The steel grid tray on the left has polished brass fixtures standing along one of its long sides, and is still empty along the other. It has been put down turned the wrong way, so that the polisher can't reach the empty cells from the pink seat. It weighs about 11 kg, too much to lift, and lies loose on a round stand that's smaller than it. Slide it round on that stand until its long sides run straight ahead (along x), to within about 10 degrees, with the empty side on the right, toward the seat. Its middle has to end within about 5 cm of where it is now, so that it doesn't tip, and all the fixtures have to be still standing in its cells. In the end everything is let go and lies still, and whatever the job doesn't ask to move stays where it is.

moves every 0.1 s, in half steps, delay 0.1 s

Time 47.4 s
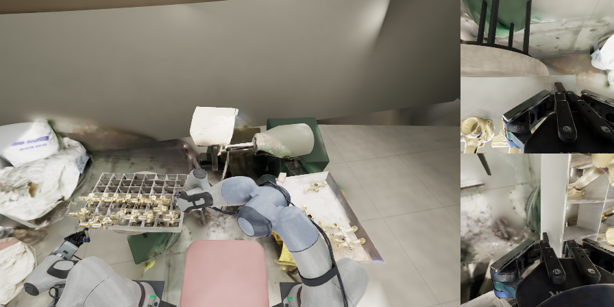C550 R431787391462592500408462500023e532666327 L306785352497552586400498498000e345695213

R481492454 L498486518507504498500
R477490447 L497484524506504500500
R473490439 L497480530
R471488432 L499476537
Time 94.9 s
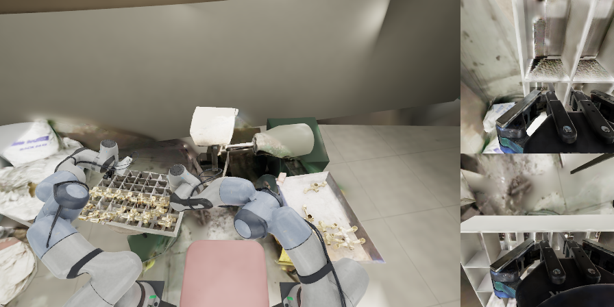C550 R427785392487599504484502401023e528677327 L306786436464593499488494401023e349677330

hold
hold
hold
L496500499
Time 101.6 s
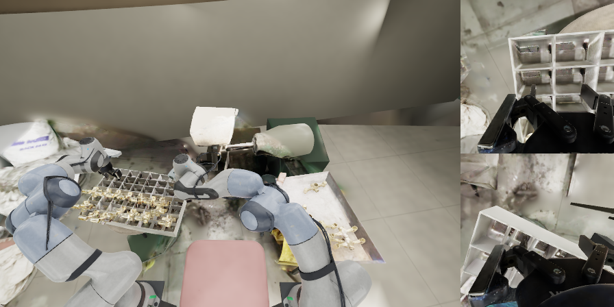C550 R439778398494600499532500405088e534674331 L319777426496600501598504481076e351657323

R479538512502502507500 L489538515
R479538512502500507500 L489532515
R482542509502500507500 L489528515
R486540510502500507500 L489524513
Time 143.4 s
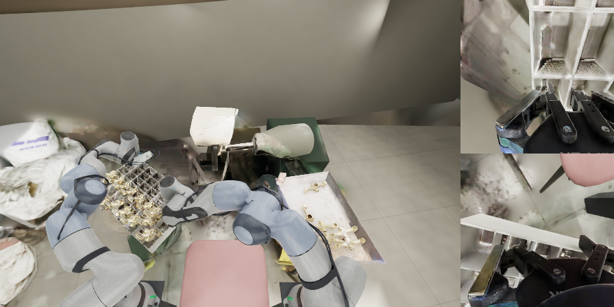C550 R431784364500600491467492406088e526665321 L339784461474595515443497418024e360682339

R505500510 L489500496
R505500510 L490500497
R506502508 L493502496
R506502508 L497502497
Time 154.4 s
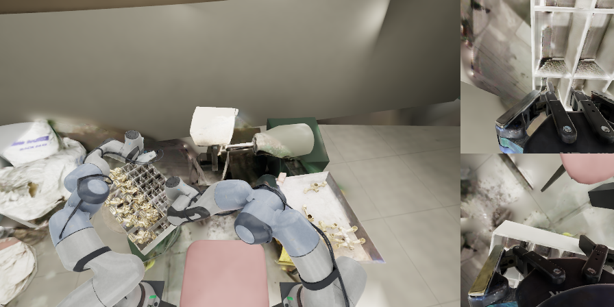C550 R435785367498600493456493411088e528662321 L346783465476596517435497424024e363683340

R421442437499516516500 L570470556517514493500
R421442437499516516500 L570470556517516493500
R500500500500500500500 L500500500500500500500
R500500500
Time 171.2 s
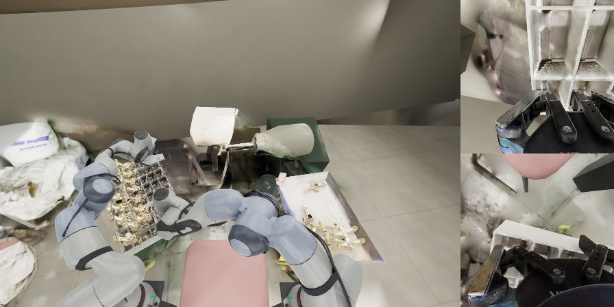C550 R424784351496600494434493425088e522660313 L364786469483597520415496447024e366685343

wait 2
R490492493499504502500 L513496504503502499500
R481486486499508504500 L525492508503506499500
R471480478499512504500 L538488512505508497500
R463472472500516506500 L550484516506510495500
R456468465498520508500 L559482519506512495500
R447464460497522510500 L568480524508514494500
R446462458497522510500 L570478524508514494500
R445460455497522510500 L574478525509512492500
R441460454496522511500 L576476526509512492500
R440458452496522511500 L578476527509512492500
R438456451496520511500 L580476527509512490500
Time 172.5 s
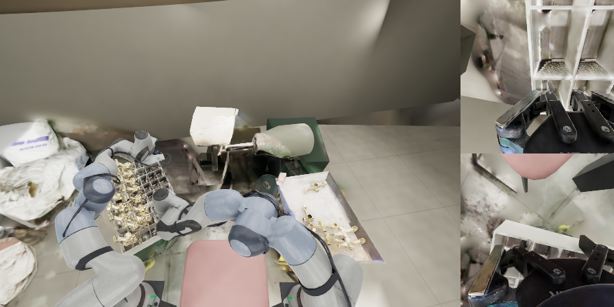C550 R424784351496600494434493425088e522660313 L364786469483597520415496447024e367685343

R436456450496520511500 L581474528509512490500
R436454450496520513500 L583474530509512490500
R434452450496518513500 L583474530511512491500
R434452450496518513500 L585474531511514491500
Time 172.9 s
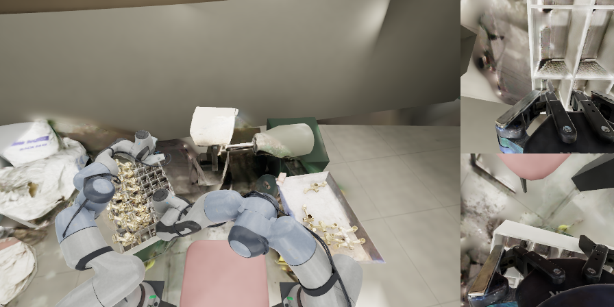C550 R423784350496600494433493426088e522660312 L365786469483597520415496447024e367685343

R432450449496518513500 L585474531511514491500
R431450447496518513500 L587474530511514491500
R429450446496520513500 L589474530511516491500
R429450446496520513500 L592474529511516491500
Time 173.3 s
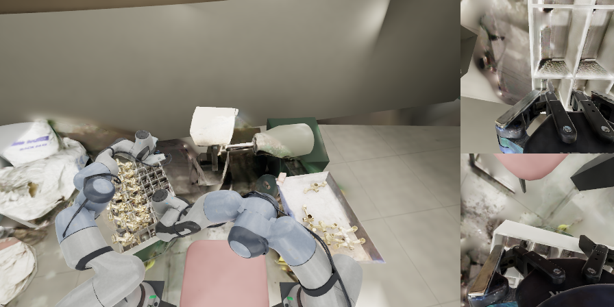C550 R423784349496600494432492427088e521660312 L366785469484597520415496448024e367685343

R429450446496520513500 L590476528511516491500
R500500500500500500500 L500500500500500500500
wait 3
R487492489499504502500 L519496506503504499500
R473482479499508504500 L537492510503506497500
R458474468498514508500 L554488515506510494500
R443466455497518510500 L573484521509514492500
R430462442496524511500 L591484523509518490500
R415456429496528513500 L610482524509522490500
R402456417496532513500 L628482519510528488500
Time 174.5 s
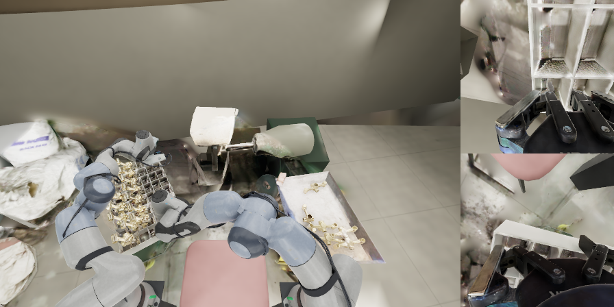C550 R422784348495600494431492428088e521660312 L367785469484597520414496449024e367685343

R500500500500500500500 L500500500500500500500
R500500500 L500500500500500500500
R505500504 L491500503
R503498503 L491500503
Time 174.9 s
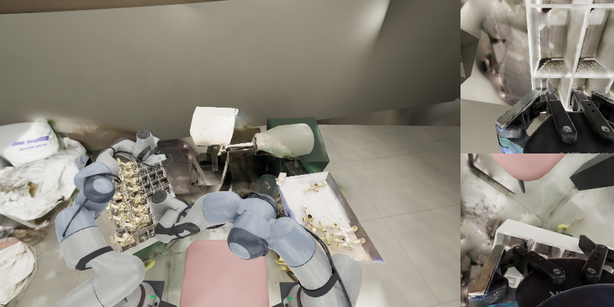C550 R422784348496600494431493428088e521660311 L368785469484597520413496451024e367685343

R503498503 L491500501
R503498503 L496502501
R503498503
R503498503
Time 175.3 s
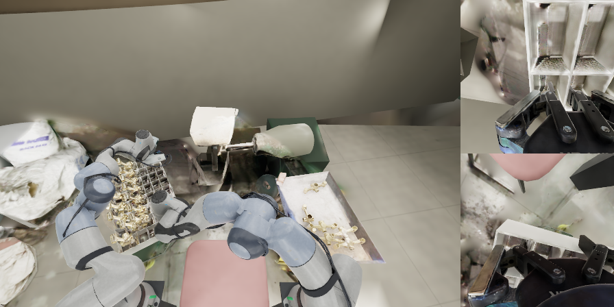C550 R422784348496600494431493428088e521660311 L367785469484597520413496450024e367685343

R503498503
R503498503
R503498503
R492492498499510502500 L511496504501504498500
R484486491499514504500 L523494505503506499500
R475480486501518504500 L535492509505508497500
R464474480500524506500 L544488512506508495500
R454470473498530508500 L554486515506510494500
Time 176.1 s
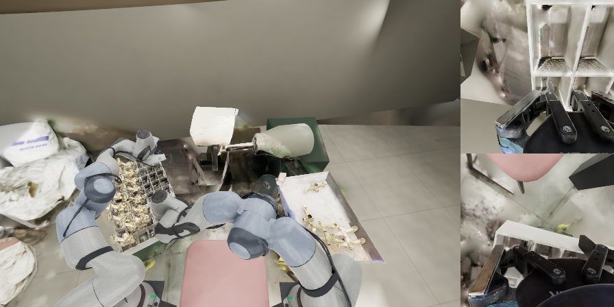C550 R423784348496600493430492429088e521660311 L368785469484597520413496451024e367685343

R446464466496534511500 L565484519509510492500
R439460462496538511500 L573484521509512490500
R432456456494542513500 L583482524510512488500
R430456455494542513500 L585482523510512488500
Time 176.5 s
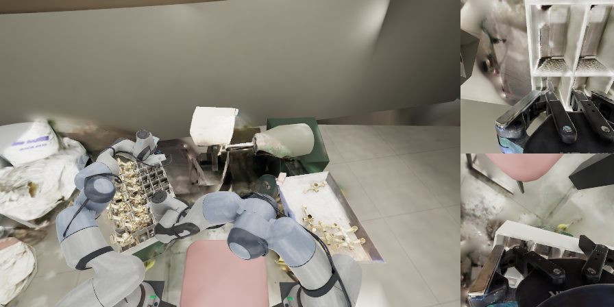C550 R422784348495600494430492429088e521660311 L368785469485597520412496452024e368685343

R432456456494542513500 L585482523510512488500
R434456456494540513500 L582484520509512490500
R437456459494538511500 L580484519509512490500
R500500500500500500500 L500500500500500500500
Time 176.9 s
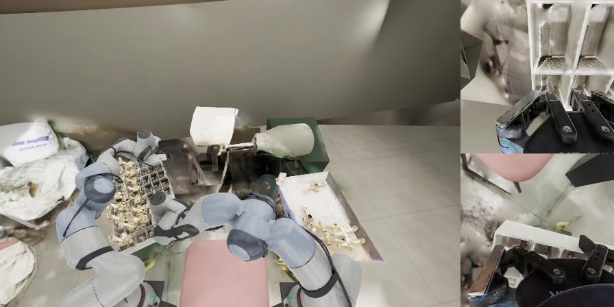C550 R420784346494600494428491432088e520660310 L370785469486597520411496454024e368685343

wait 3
L501504496
L503506490504500501500
L506508487
L507510485508500502500
R491492495500504500500 L518504489508502500500
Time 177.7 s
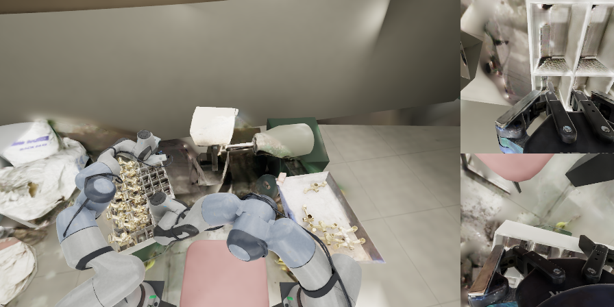C550 R420784346494600494428491432088e520660310 L370786469486597521411497454024e368685343

R480484490499506502500 L531496495508504500500
R471476487501510504500 L540486500508506500500
R460468481500514506500 L551482504509508499500
R453462477500516508500 L561478507509510499500
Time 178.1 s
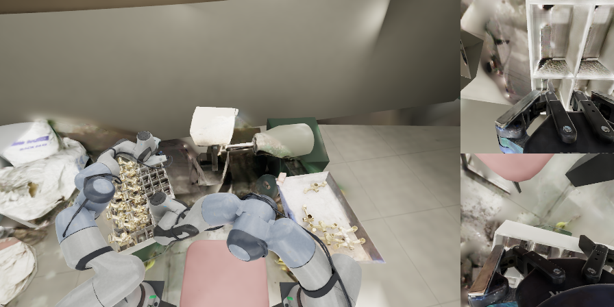C550 R420784346494600494428491432088e520660310 L370786469486597522411498454024e367685343

R446456472499516510500 L568476511509510497500
R442454471499516510500 L572474512510510495500
R439452468499516510500 L574472513512510495500
R437450468498516512500 L577472514512510495500
R433448466498516512500 L579470515512510495500
R432446464498516512500 L583470516513510493500
R429446465498516514500 L584468518513510493500
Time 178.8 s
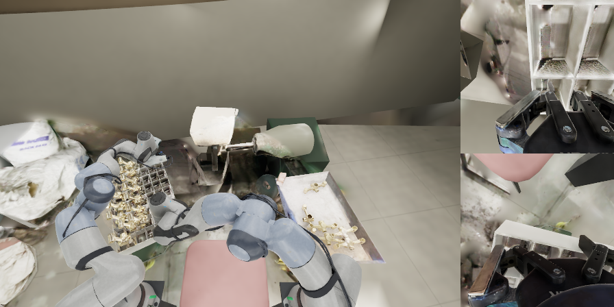C550 R420784346494600494427491432088e520660310 L371786469486597522411497455024e367685343

R427444465498516514500 L586468519513510492500
R427442465498514514500 L586468521513508492500
R425440464498514514500 L588466521513508492500
R422438463498514514500 L589466524514508490500
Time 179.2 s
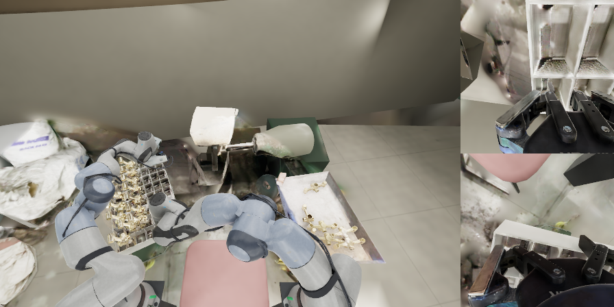C550 R419784345493600494427491433088e520660310 L372786469486597522410497456024e367684343

R420438462498514514500 L593466523514510490500
R418438460498516514500 L596466522514510490500
R416438459498516514500 L596468520514512490500
R415438458498518514500 L598468521514512490500
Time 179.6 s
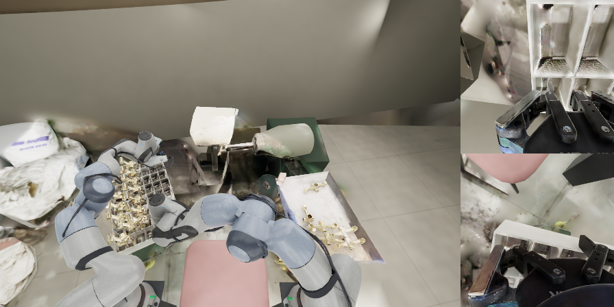C550 R419783344493600494426490434088e520660310 L373786469486597522410497456024e367684343

R414438460498516514500 L598468521513514492500
R416438461498516514500 L596470520513514492500
R500500500500500500500 L500500500500500500500
L500500500
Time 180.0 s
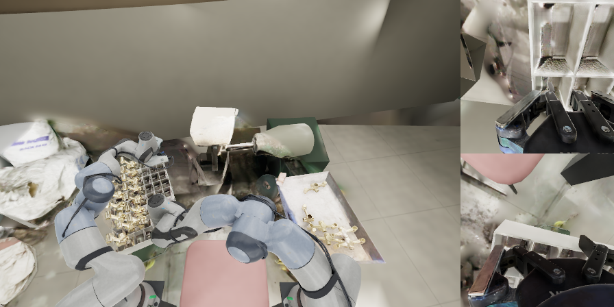C550 R418783343493600493425490435088e519660309 L374786469487597522410497457024e367684343

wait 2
R489494494499506502500 L514498502501502498500
R480488490499512502500 L526496504503506499500
R470482482499516504500 L538494506503508497500
R461476477499522504500 L552492508504510495500
R450470472496528507500 L564490510504512493500
R440464464495534509500 L575488513505512491500
R433460460494536511500 L586486514505512491500
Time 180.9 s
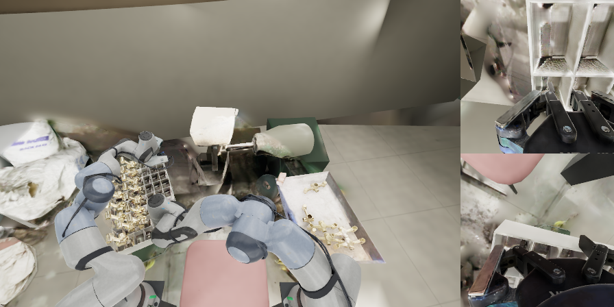C550 R418783343493600494425490435088e519660309 L374786469487597522409497458024e367684343

R425456458494540513500 L593486517506512489500
R424456455492540512500 L596486516507512490500
R426456456492540512500 L594486515508512488500
R500500500500500500500 L500500500500500500500
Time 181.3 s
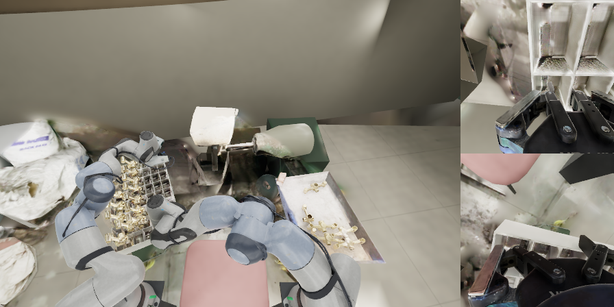C550 R417783342492599494423490436088e519660308 L375786469487597522408497460024e368684343

hold
L491500501
L491500501
L491500501
L494502500
L496502499
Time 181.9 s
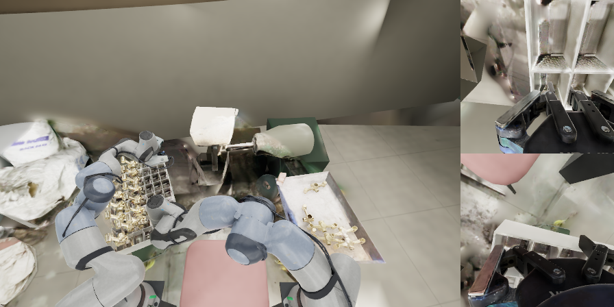C550 R417783342492599494423490437088e519660308 L374785469487597522409497459024e368684343

hold
hold
hold
R491494495500506500500 L511498499501504498500
R482488490499510502500 L522496503
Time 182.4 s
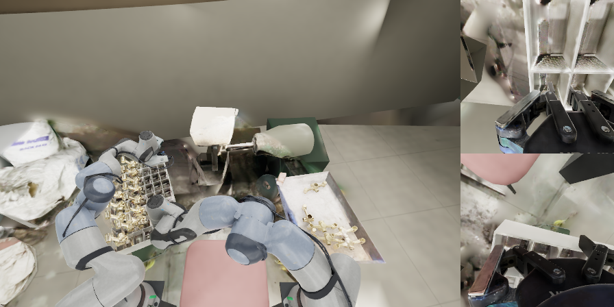C550 R417783342492599494423490437088e519660308 L374785469487597522408497460024e368684343

R471482485499516504500 L536494505503506497500
R460476479497522503500 L546492506504508495500
R450470472496528505500 L555490507504508493500
R439464466495532509500 L568488511505510491500
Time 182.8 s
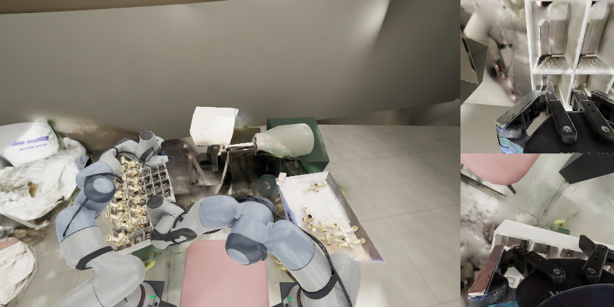C550 R417783342492599494423490437088e519660308 L375785469487597522408496461024e368684343

R432460462494536511500 L576488511507510490500
R425456458492540512500 L584486514508510488500
R424454455492542512500 L588486513508510488500
R422454454492542512500 L591486512508510488500
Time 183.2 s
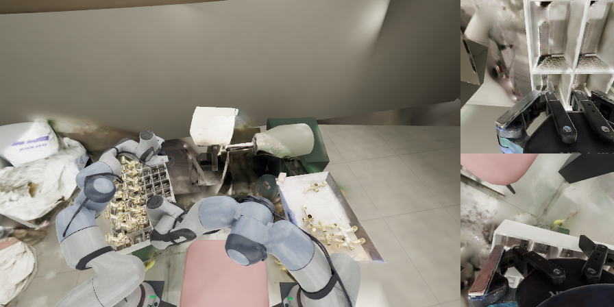C550 R416783342492599494423490438088e519660308 L376785469487597522407496463024e368684343

R422454454493540510500 L591486510508512488500
R423456457493540510500 L589488509507512490500
R423456457493540510500 L590488507507512490500
R500500500500500500500 L500500500500500500500
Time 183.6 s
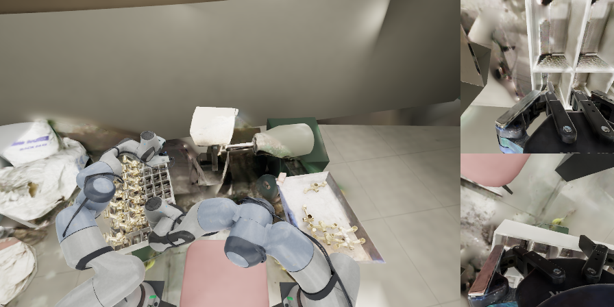C550 R414783340491599494421489440088e518660307 L378785469488597522406497465024e368684343

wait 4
R491494495500506500500 L514498502501502498500
R480488490499510502500 L527496502503504497500
R471480485497516501500 L539494504503504497500
R460474479497522503500 L553492506504506495500
R450468474496528505500 L565490508504508493500
R441462469494532506500 L577488509505510491500
R432458464493536508500 L585488510506510489500
R427454460493540510500 L593486512506512489500
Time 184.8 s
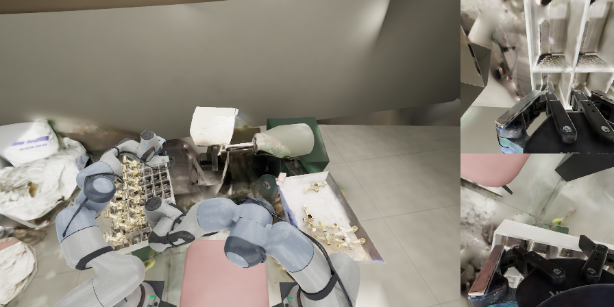C550 R414783340491599494421489440088e518660306 L378785469489597522406497466024e368684344

R423454459492540512500 L595486511507512490500
R423452459492540512500 L597486512508512488500
R500500500500500500500 L500500500500500500500
R500500500 L500500500
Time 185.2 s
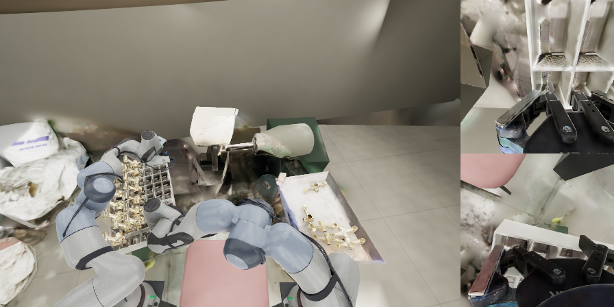C550 R413783339490599495419489442088e517661306 L380785469489597522406497467024e368684344

L489500503
L491500501
L491500501
L496502499
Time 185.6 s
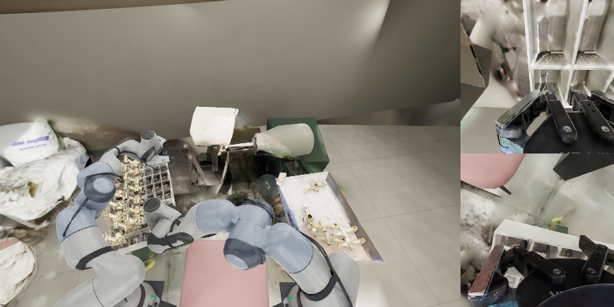C550 R413783339490599495419489442088e517661306 L379785469489597522406497467024e368684344

L498502499
hold
hold
hold
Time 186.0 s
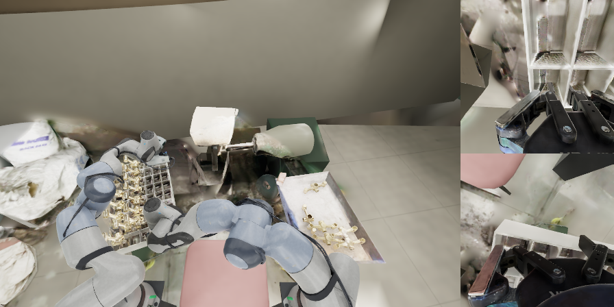C550 R413783339490599494419489442088e517661306 L379785469489597522406497467024e368684344

hold
Le519478506
Le540458513
L495494503e562440517
